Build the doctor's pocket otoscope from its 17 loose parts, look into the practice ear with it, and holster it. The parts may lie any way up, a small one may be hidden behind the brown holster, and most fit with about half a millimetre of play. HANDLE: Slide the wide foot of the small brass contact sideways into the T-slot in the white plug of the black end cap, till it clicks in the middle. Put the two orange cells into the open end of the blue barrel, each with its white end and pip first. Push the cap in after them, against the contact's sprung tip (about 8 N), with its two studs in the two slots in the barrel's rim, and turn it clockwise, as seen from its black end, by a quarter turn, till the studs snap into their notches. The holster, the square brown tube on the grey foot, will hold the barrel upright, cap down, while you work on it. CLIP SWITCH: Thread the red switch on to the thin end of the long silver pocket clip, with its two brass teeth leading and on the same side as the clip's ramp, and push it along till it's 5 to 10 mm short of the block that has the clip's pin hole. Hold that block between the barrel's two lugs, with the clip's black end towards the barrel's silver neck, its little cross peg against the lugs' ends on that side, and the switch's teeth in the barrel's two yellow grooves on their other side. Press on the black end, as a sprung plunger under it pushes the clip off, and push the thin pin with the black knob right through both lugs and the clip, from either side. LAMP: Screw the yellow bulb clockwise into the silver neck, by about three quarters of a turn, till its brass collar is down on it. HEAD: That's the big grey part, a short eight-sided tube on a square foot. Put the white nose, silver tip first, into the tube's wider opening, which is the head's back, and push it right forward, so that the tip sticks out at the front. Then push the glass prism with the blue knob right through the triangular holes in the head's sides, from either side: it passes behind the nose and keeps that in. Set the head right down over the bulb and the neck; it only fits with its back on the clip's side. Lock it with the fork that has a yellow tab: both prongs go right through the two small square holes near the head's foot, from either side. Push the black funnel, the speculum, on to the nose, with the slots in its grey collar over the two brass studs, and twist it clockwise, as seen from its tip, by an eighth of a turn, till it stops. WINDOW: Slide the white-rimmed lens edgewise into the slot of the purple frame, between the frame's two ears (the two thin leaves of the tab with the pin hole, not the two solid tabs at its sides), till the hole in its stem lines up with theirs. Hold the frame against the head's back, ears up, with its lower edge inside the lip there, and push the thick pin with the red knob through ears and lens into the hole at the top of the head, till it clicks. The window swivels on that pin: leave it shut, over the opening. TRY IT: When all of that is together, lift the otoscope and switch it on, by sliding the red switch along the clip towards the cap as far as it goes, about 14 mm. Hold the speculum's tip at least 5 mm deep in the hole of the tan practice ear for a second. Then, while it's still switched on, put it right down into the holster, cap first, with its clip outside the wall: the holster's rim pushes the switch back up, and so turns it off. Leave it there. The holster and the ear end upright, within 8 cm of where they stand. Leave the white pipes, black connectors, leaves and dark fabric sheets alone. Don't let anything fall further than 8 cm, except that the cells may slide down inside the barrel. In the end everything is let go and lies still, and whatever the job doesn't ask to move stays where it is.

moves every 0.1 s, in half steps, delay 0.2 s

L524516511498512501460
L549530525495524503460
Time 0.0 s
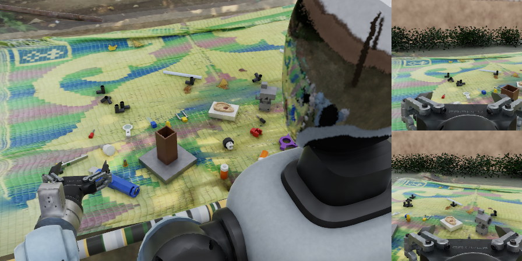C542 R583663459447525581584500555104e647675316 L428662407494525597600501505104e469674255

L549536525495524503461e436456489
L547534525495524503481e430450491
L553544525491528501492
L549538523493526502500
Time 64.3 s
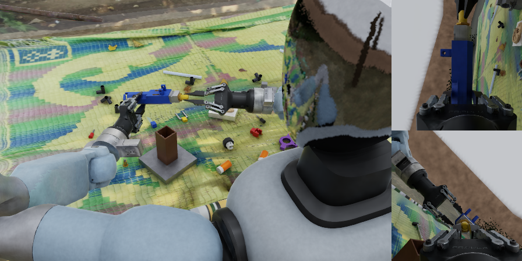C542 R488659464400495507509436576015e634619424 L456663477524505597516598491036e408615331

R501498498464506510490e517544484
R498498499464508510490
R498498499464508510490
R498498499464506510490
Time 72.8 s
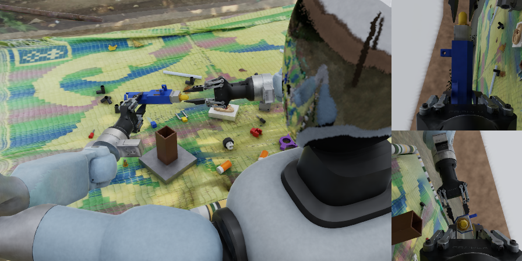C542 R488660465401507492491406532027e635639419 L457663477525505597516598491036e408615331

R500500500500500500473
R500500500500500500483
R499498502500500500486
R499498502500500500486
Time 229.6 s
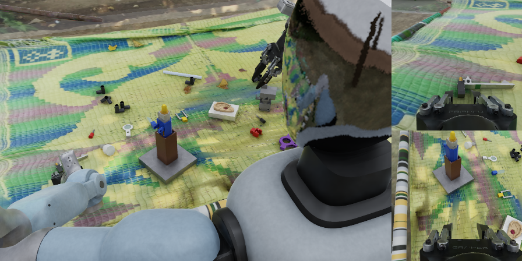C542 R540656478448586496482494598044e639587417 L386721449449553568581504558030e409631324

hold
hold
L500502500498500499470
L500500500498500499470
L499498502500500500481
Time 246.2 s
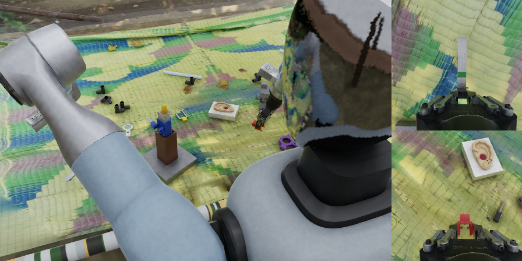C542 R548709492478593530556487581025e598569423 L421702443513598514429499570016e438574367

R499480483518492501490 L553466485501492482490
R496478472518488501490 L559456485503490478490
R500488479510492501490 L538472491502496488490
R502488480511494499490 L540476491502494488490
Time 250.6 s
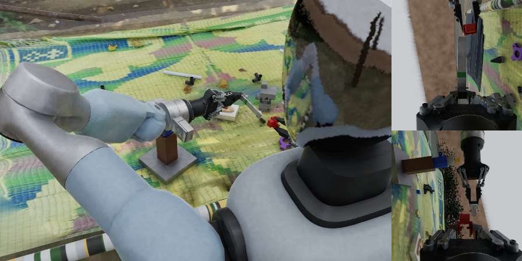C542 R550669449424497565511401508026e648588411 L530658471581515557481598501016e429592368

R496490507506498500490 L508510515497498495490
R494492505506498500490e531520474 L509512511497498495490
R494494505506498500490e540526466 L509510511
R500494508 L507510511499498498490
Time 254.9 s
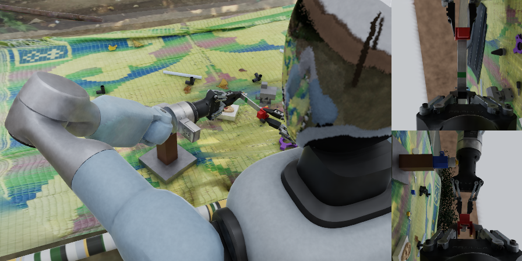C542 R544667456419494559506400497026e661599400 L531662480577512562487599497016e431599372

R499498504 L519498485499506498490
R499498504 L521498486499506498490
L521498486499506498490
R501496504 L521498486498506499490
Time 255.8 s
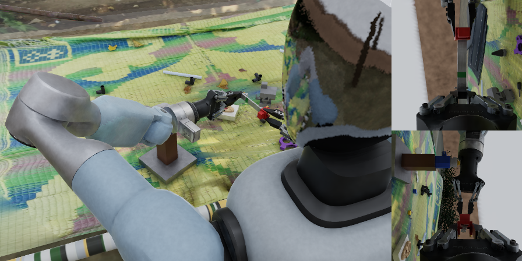C542 R544667456419496558502400496026e662598398 L531662479578512562487599498016e432599372

R502496507 L517504484
R502496507 L517504484
R500496506 L517504484
R500496506 L517504484
R502496507 L517504484
R502496507 L517504484
R502496507497500503490 L517504484
R502496507495500509490 L517504484
R502496507495500511490 L517504484
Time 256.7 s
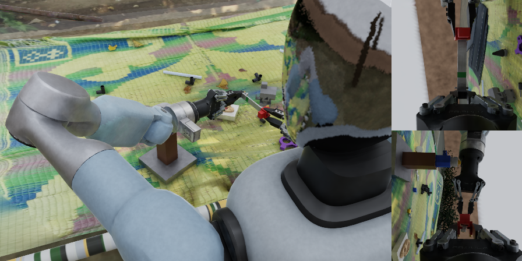C542 R544666456419496559502400496025e662597398 L531662479578511562487599498016e432599372

R502496507495500511490 L517504484
R502496507496502505490 L517504486
R501498504 L506502494
R501496502
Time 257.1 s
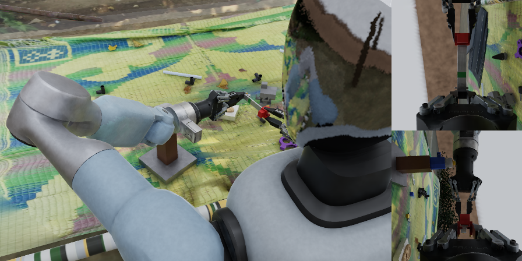C542 R544666456419493558508400500025e662599399 L533662478579512560488599497016e432599373

R501496502
R501496502
hold
hold
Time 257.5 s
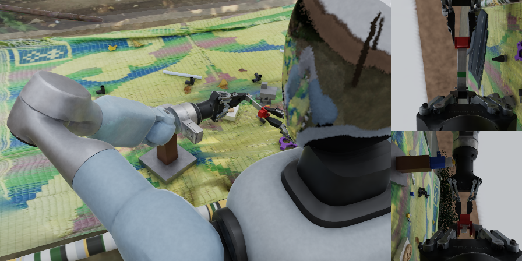C542 R544666456419493559509400501025e662599399 L534662477580512559488599497016e432599373

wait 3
R494500505
R489502507
R487502509
R489502509
R489500509
R491500508
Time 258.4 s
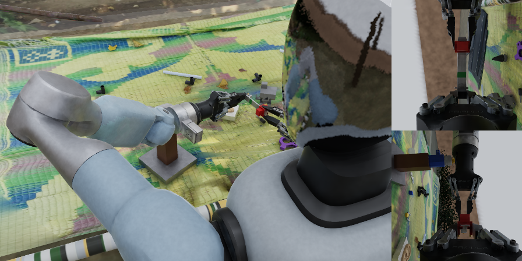C542 R543666458420493559509400500025e660599401 L534662477579512560487599497016e432599373

R491500508
R489500509
R491500508
R491500508
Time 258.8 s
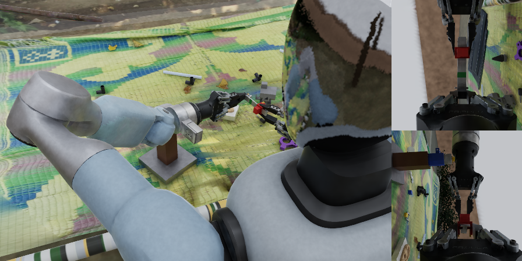C542 R541666460420493559509400501025e659598403 L534662477579512560487599497016e432599373

R489500509
R491500508
R491500508
R489500509
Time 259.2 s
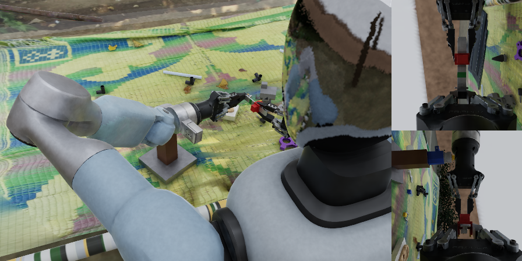C542 R540666462420493559509400500025e657598405 L534662477579512560487599497016e432599373

R489500507
R491500508
R489500507
R491500508
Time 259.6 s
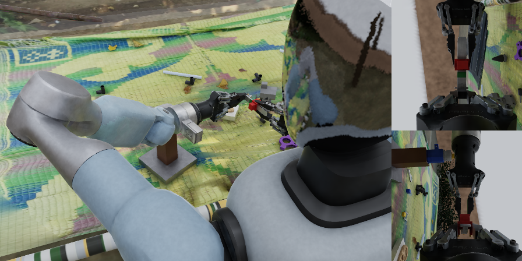C542 R538666464420493559509400500025e655598407 L534662477579512560487599497016e432599373

R491500508e499508504
R489500509
R489500507
R493500502
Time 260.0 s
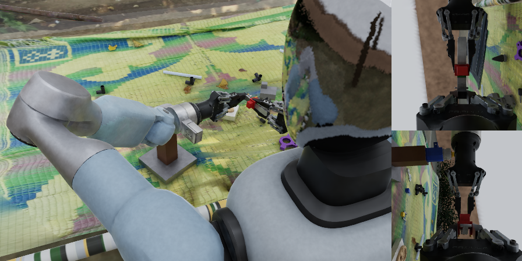C542 R537665466420493559509400500025e654598408 L534662477579512560487599497016e432599373

hold
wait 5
R499500498500498500517
R499500498500498500517
R498500499500500500515
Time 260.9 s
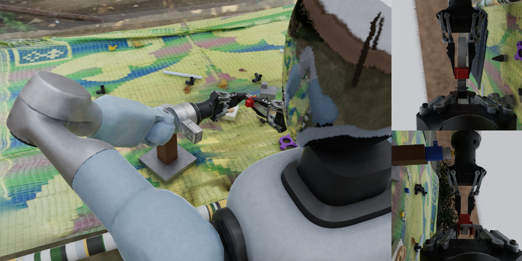C542 R536665467420493559509400500026e654599408 L534662477579512560487599497016e432599373

R500502500500500500505
R502504501
R502506499
R502506499
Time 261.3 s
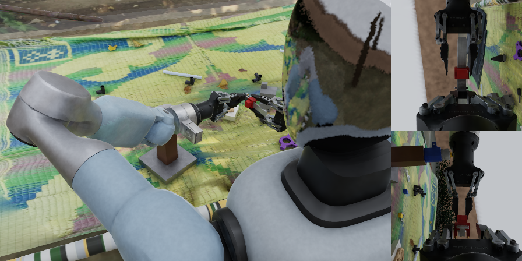C542 R535665467419492558509400500041e654599408 L534663477579512560487599497016e432599373

R502506499
R502506499
R502506499
R502506499
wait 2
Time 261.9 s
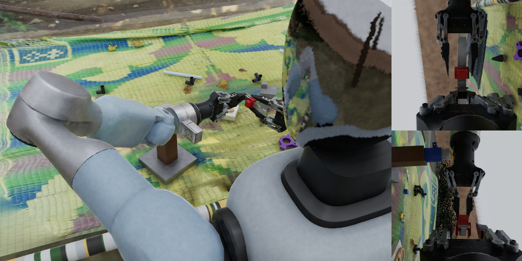C542 R536665467419493558509400500041e654599408 L534662477579512560487599497016e432599373

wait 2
R514502488
R527502479
R529500480
R520498481
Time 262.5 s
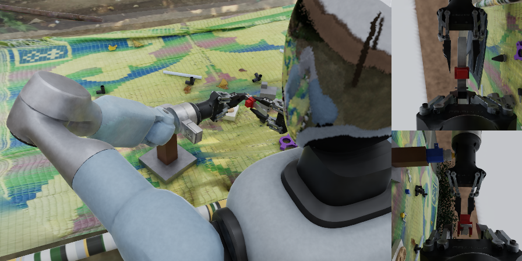C542 R538666465419493558509400500041e655599407 L534662477579512560487599497016e432599373

R515498484
R512500487
R511498491
R511498491
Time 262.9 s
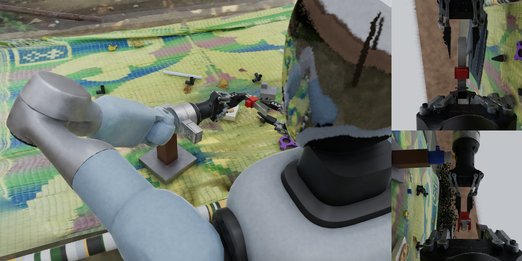C542 R542666462419493559509400500041e660599402 L534662477579512560487599497016e432599373

R509498490
R509500490
R506500494e514510481
Re510508486
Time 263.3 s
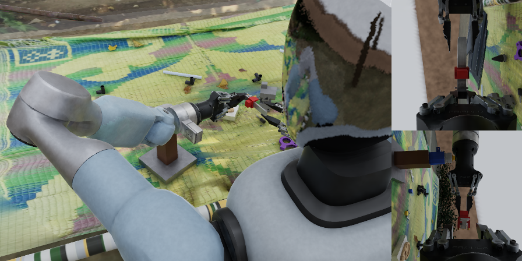C542 R545666460419493559509400500041e662600399 L534662477579512560487599497016e432599373

hold
hold
hold
hold
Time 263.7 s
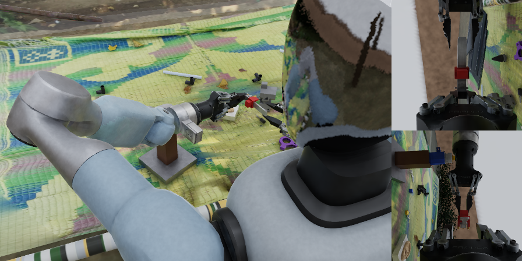C542 R545666459419493559509400500041e664601397 L534662477579512560487599497016e432599372

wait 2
L506496481515496505490
L512492462529494509490
L507498450531494509490
L497500455530492511490
L483506459529492513490
L479506460529492513490e476518476
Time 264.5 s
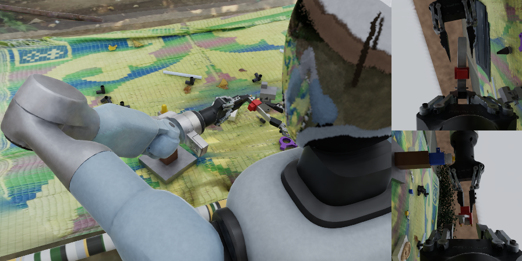C542 R545666459419493559509400500041e664601397 L535660471576504565481597517016e430600370

L469510465529490515490e475520473
L466508467529490515490
L459508469528490517490
L453514469528490519490
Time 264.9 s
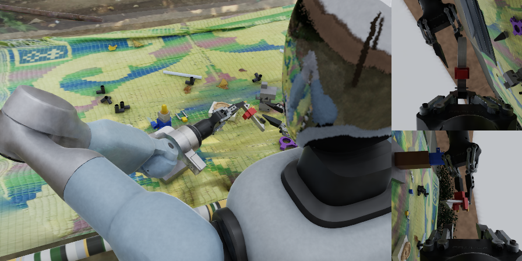C542 R545666459419493559509400500041e664601397 L530659463572496569469587537016e425602366

L446514471527492521490e472516462
L441512474527492521490e466522454
L431512481527490521490
L431516479525492522490
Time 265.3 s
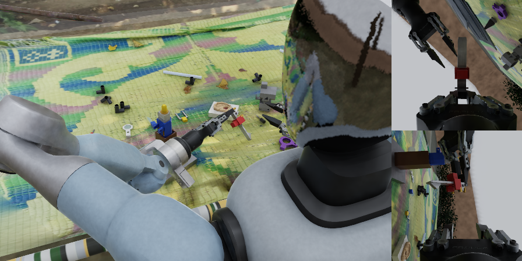C542 R545666459419493559509400500041e664601397 L521660456569491572455572553016e421604360

L426518483522492524490e462528432
L420516488522492524490e458540418
L439510496514492515490
L442510497512494514490
